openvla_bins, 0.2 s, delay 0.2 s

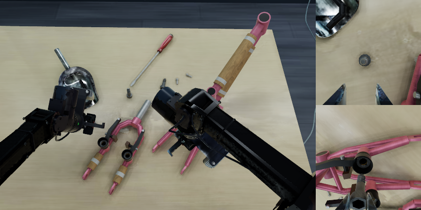R 106 80 740, 23 26 94, -73 68 -1, 19. L -234 54 856, 9 6 99, 98 17 -10, 33. Camera 849, 0 -50 -86

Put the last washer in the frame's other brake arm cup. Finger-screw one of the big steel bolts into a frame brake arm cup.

132 133 138 133 131 143 0 130 128 143 128 128 128 99
